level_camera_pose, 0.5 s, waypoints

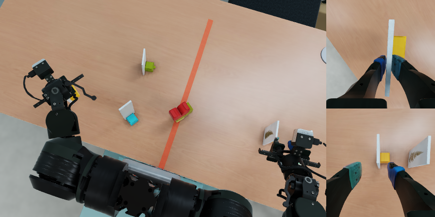R 354 877 137, 13 72 68, 97 4 -23, 34. L -330 907 313, -30 89 35, 80 3 60, 5. Camera 1050, 0 96 27, 100 0 0
R588719284513572568597504477034 L418727328470589535580503560005

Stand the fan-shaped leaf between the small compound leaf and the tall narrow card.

R588719284513572568597504477035 L448728336496589546600503502000
